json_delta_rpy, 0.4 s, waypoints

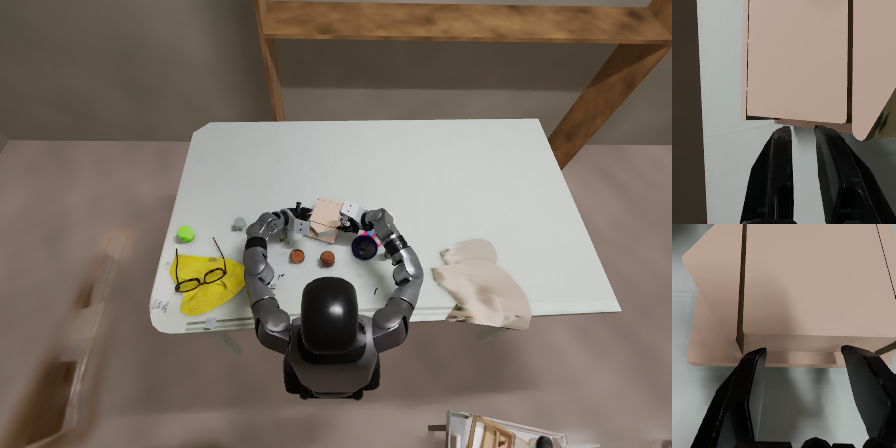R 404 -36 42, 34 67 -66, 93 -34 13, 44. L 439 71 42, 52 -69 -50, -54 19 -82, 13. Camera -199 9 1042, 51 -2 -86, -1 -100 2

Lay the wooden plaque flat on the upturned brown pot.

{"right": {"position": {"x": 1.0, "y": 10.4, "z": -0.4}, "rotation": {"roll": 0.5, "pitch": -0.6, "yaw": 1.2}}, "left": {"position": {"x": -4.2, "y": -11.8, "z": -0.5}, "rotation": {"roll": 0.3, "pitch": -0.5, "yaw": -1.7}, "grip": 0.15}}
